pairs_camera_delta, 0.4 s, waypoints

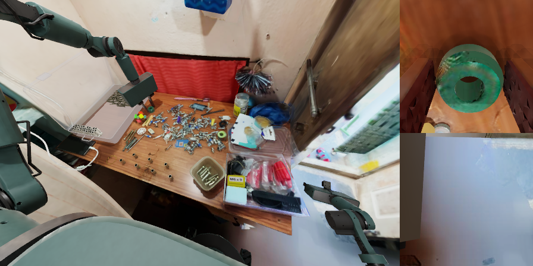R 590 277 689, 28 2 96, 94 20 -28, 86. L -251 -128 678, 10 59 80, 62 -67 41, 33. Base. Head 20 55. Camera 467, -10 -59 -80

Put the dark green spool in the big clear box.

R: position x=+0 y=+0 z=+0 rotation rx=+0.1 ry=+0.0 rz=+0.1 | L: position x=-3 y=-24 z=-37 rotation rx=-0.5 ry=+0.1 rz=-0.1 grip=-33 | base forward=+0 left=+0 turn_left=+0.0
